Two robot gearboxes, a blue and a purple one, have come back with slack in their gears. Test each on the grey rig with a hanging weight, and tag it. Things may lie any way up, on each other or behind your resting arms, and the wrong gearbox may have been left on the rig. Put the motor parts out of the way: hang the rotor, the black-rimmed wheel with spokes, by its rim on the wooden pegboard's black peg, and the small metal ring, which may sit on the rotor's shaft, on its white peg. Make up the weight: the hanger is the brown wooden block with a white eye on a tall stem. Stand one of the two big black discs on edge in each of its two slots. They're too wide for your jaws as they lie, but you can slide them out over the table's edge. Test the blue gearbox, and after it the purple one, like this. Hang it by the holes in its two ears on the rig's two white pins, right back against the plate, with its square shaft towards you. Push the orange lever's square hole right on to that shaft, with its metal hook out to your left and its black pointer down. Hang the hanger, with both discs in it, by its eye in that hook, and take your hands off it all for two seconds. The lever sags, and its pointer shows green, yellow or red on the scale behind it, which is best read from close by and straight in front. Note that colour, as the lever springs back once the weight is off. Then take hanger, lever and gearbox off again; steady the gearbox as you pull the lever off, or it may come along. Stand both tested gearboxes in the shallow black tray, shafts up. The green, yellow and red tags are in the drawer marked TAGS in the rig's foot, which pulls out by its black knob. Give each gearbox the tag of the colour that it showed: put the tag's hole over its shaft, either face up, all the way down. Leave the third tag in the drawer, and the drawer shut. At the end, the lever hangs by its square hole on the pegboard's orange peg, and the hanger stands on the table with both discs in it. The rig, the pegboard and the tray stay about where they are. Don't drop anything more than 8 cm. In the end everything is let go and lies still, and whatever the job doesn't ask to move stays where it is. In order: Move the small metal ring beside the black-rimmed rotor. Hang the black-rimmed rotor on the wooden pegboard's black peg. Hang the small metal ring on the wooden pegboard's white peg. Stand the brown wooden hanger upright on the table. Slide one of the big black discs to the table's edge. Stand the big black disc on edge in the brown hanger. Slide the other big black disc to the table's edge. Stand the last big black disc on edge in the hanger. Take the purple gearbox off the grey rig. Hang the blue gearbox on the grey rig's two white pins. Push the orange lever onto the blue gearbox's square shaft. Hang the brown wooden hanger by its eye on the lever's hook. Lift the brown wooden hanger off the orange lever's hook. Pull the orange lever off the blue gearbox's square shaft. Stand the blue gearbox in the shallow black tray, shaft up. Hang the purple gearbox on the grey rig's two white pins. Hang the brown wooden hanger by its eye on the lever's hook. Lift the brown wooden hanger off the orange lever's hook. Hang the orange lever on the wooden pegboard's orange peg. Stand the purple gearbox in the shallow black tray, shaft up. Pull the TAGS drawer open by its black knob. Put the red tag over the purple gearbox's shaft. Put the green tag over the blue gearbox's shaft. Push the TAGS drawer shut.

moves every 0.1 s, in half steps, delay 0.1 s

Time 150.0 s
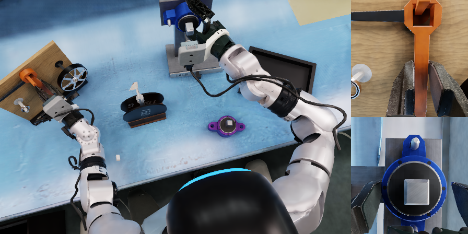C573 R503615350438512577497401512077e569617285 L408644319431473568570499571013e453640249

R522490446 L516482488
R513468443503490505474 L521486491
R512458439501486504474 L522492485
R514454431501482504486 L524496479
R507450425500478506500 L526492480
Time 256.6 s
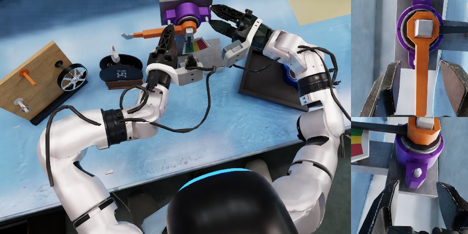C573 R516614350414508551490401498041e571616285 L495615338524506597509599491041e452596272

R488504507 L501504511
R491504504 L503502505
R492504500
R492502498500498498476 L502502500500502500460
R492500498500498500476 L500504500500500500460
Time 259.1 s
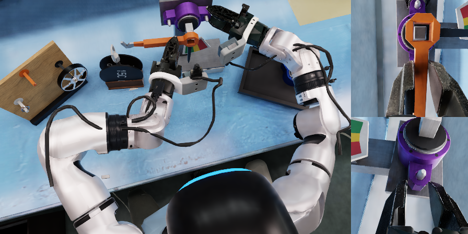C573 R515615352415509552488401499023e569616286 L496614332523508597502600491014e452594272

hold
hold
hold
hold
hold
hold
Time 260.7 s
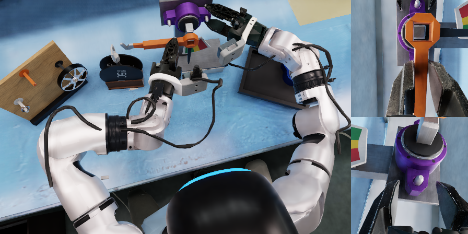C573 R514615351414509550489401498041e569616286 L496614331523509597503600491014e451595272

R535498478 L445510482512490478490
R533494476 L445508480514492477490
R515488456499500504506 L452498477519494476490
R507490440497502505506 L446498476519494474490
R501484440499504506500 L450500477516494477490
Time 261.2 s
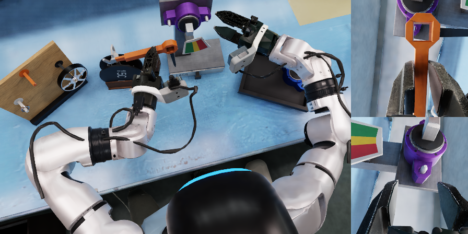C573 R521617346415512551487401501045e575616280 L483618328514500599517598498014e443602266

R482476440498504510500 L452498477519496476490
R473478435495508511500 L446500476519494474490
R474482442496508509500 L450502479517494475490
R459480481495510511500 L452502479517494475490
R446482519493512511500 L443504479519492474490
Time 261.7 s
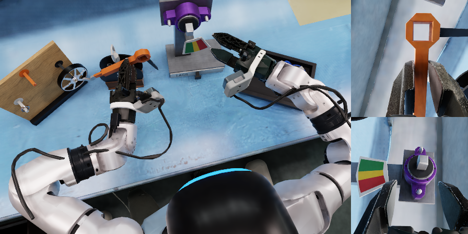C573 R517615333417510555492400506047e583618270 L469621322505488599534593510014e436607255

R448494532490512508500 L445504480517492475490
R474510520492508500500 L445502480517494475490e485518455
R496514509495506497500 L440504478519492474490e487518455
R501508502 L443502479518492478490
L443498479519494476490
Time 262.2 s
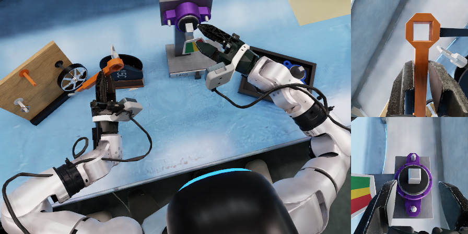C573 R509613336420509559498401511047e579621275 L455624317492477597549584523014e432611245

L436506477517492473490
L441508479515492475490
L441508479517492475490
L432510476517490475490
L438510478514490477490
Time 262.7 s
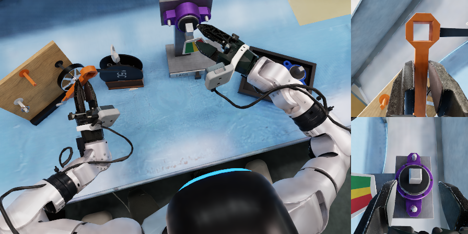C573 R509614336420509559497401511047e578621275 L441626313480469593561570537014e431612240

L436510477514490477490
L428512475515490473490
L434514477513490474490
L441518481514488471490e506530485
L447522482515486467490e509536488
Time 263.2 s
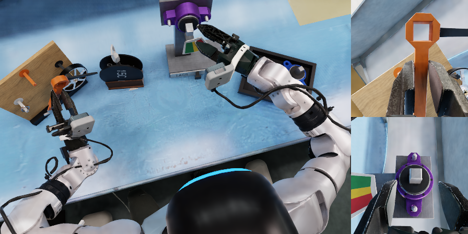C573 R509614336420509559497401511047e578621275 L427629308467463587568554549014e431615236

L458516487512488476490
L471512493515488475490
L479524493516488469490
L484534492518484463490
L486530492517484465490
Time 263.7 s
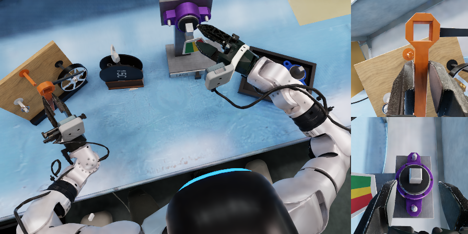C573 R509614336420509559497401511047e578621275 L421633306451462578573532561014e434623236

L491522494510488476490
L490518498506492485490
L489516503503494488490e513520497
L488514507503496488490e515522500
L485510509503496488490
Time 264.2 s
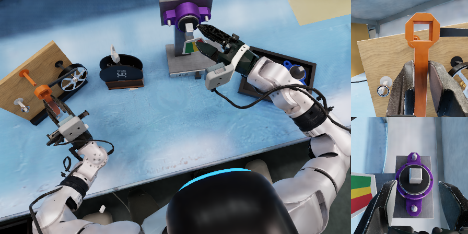C573 R509614336420509559497401511047e578621275 L419636306440464571571515568014e437628238

L487510509502496490490
L492512506502498492490
L497508503
L500506502
L504504501
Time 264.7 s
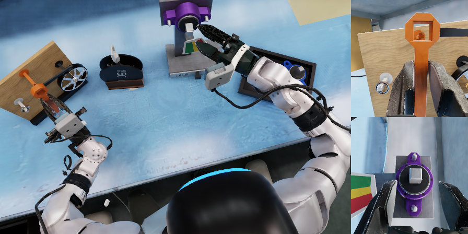C573 R509614336420509559497401511047e578621275 L417638308436465569570511571014e439631239

L504504501
L504504501
L504504501
L504502501
hold
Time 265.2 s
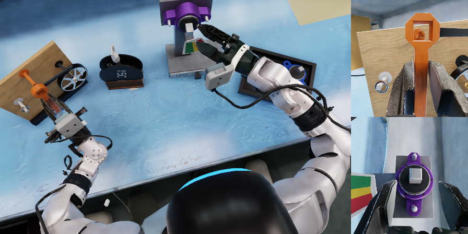C573 R509614336420509559497401511047e578621275 L417638308436466569570511570014e439631239

hold
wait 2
L495502503
L490502506499498498490
L482500512
L477500519
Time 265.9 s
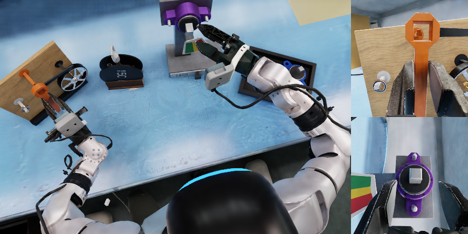C573 R509614336420509559497401511047e578621275 L417638308436467569571510570013e439631240

L472500522
L472498520
L478498513
L481498510
L483498510
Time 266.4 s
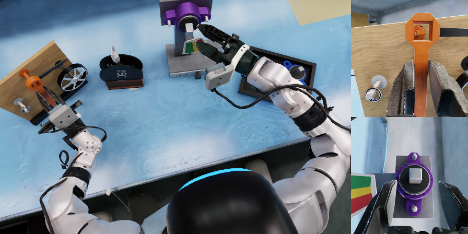C573 R509614336420509559497401511047e578621275 L413639313436468569571510570013e441631243

L483498510
L483498508
L488504505
L491508502
L496508501
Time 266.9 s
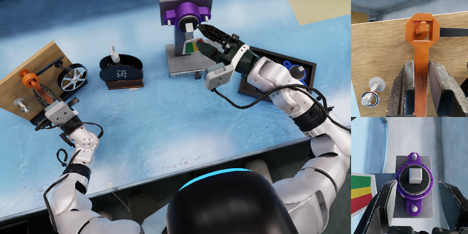C573 R509614336420509559497401511047e578621275 L411639315435468569570510570013e442632245

L494502499
L496500499
hold
hold
hold
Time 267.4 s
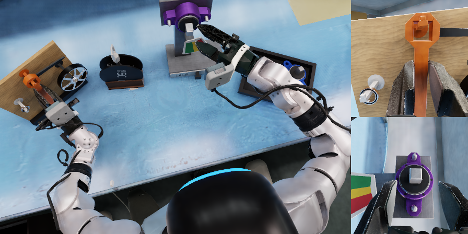C573 R509614336420509559497401511047e578621275 L410640315436468569570510570013e443633246

R489502510500502500500
R479504519500506500500
R475506525
R479508524
R482508520
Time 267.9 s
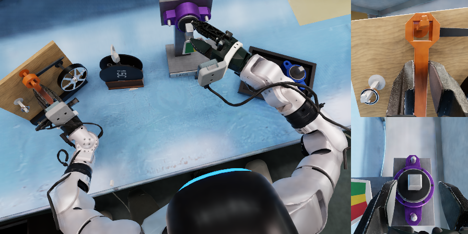C573 R506613339421508561498401511047e575623278 L410640315435467569570510571013e443633246

R484506514
R489504512
R492502508
R495500505
R496500501
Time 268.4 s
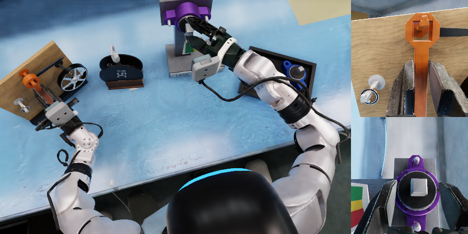C573 R503615342422509561498401512047e572623280 L410640315435467569570510571013e443633246

R496498499502500500460 L500500500500500500516
R496498499502498500460 L500500500500500500516
R496504499499498498467 L500500500500500500512
R500498500500500500485
R500498500500500500485
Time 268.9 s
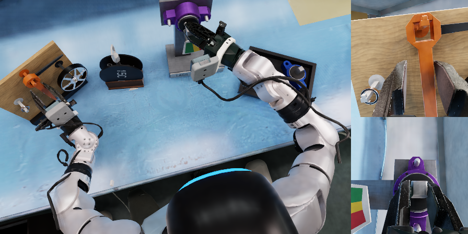C573 R503615342421509561497401511016e572623280 L410640315435467569570510571028e443633246

R500498500500500500485
hold
R503496480 L517504484
R504494462 L531506469
R508492446 L547510461
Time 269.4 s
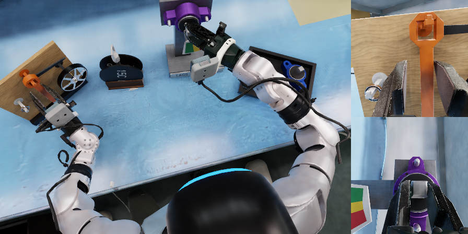C573 R503614340422509561497401511016e573623279 L410641313434468567569509572028e443633245

R508492444 L553508462
R523504452491504504490 L537504476
R539516461480508505490 L521500491
R555518471473512510490 L509500498
R561506479471514515490 L505500497
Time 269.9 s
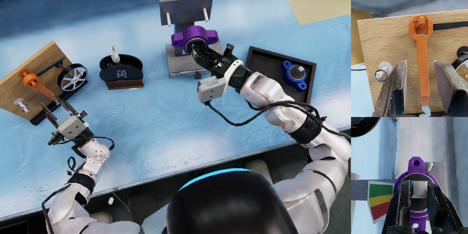C573 R509620330424518563496403523016e579624271 L417642307434468568569508571028e441633240

R561512479469514517490 L504500499
R563516481467516516490 L504500499
R563514481467516514490
R562512483467514514490
R561514489467514514490
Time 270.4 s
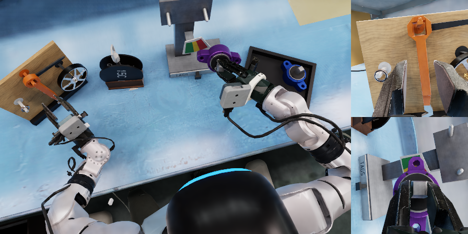C573 R523628325431532565509415552016e586623260 L418642307435467569570509571028e441633239

R560516493467514514490
R560520499468514512490
R562524501466516512490
R560524507466516512490
R560526509464516513490
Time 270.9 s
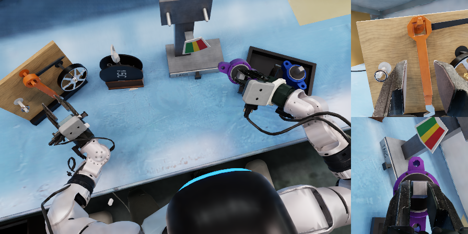C573 R537636323435546561522435573016e589621253 L418642307435467569570510571028e441633239

R562530516462518513490
R561532518462516511490
R560532524462516511490
R558534525462516511490e495498528
R558538525460518510490
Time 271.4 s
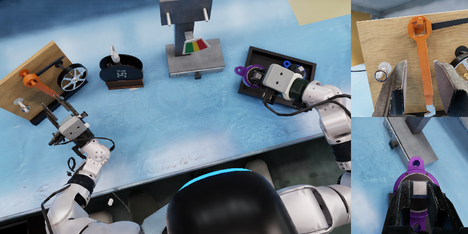C573 R550644326438558553536462585016e589620255 L418642307435467569570510571028e441633239

R559542526458518510490
R558542523461516508490
R553536520465514508490
R546530514472512505490
R535528509481508503490
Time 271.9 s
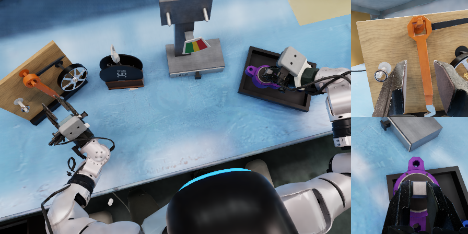C573 R560652332438567542548490587016e586620263 L418642307435467569570510571028e441633239

R526526505487506501490
R515522504492502500490
R511516505
R511512505498500500490
R512510503498500500490
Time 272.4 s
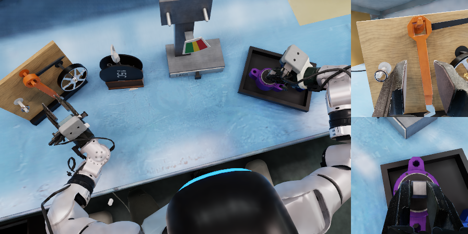C573 R564658333439570537552500585016e584620268 L418642307435467569570510571028e441633239

R509508504498502500490
R509508504
R507504504
R505498503
R501494502
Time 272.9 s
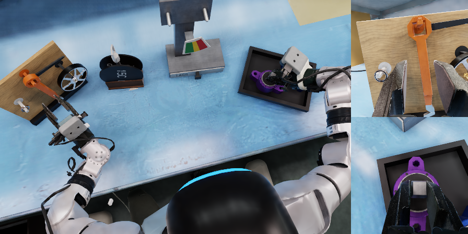C573 R566661333439571536553502585016e583621269 L418642307435467569570510571028e441633239

R500492502
R501492504
R501492502
R503494503
R501494502
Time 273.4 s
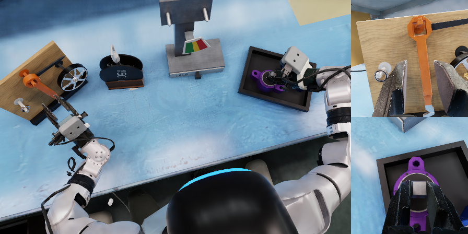C573 R566661333439571537553501585016e583621269 L418642307435467569570510571028e441633239

R502496500
hold
hold
hold
hold
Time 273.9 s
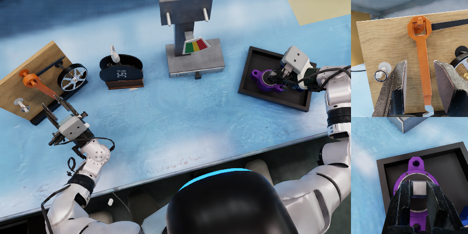C573 R566660333439570537553501585016e583621269 L418642307435467569570510571028e441633239

hold
hold
hold
hold
hold
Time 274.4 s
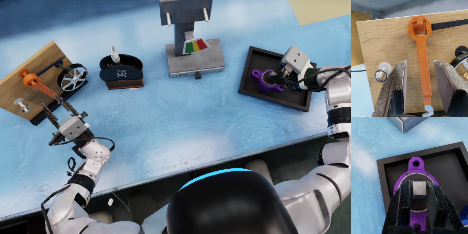C573 R566660333439570537553501585016e583621269 L418642307435467569570510571028e441633239

hold
hold
hold
hold
hold
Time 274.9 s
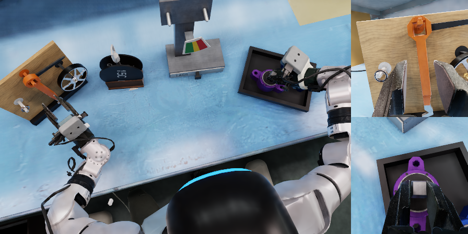C573 R566660333439570537553501585016e583621269 L418642307435467569570510571028e441633239

hold
hold
hold
hold
hold
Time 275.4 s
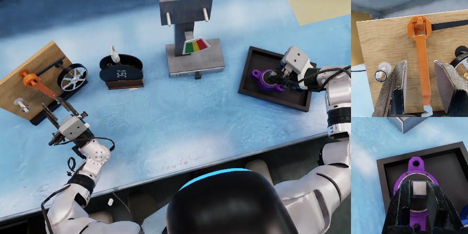C573 R566660333439570537553501585016e583621269 L418642307435467569570510571028e441633239

hold
hold
hold
hold
hold
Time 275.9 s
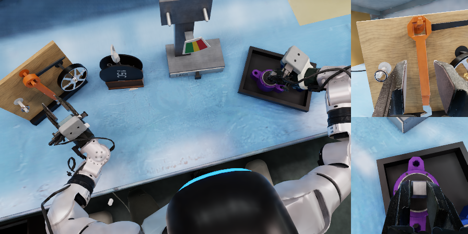C573 R566660333439570537553501585016e583621269 L418642307435467569570510571028e441633239

hold
hold
hold
hold
hold
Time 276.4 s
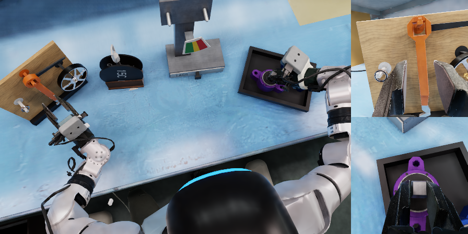C573 R566660333439570537553501585016e583621269 L418642307435467569570510571028e441633239

hold
hold
hold
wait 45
R500512502
R498524501498500500490
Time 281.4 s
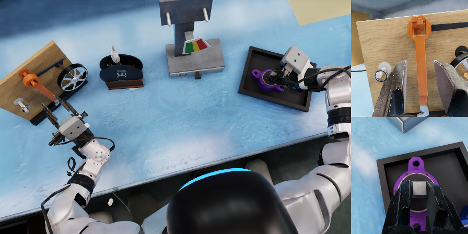C573 R566660333439570537553501585016e583621269 L418642307435467569570510571028e441633239

R500530500
R498530500
R498522501
R496516501
R498508501
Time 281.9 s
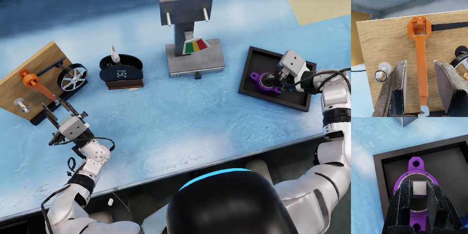C573 R566665333439571536553502585016e582623270 L418642307435467569570510571028e441633239

R496504501
R496504499498498500522
R496504499498498500522
R496506499498498500517
R501512494
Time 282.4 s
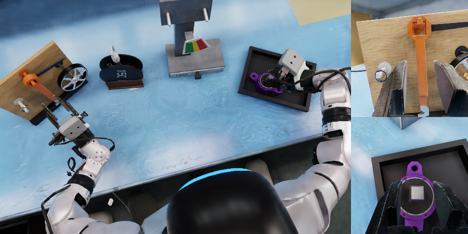C573 R565664334439570537552500585035e581623270 L418642307435467569570510571028e441633239

R501510496
R499506496
hold
R513472489
R528442480
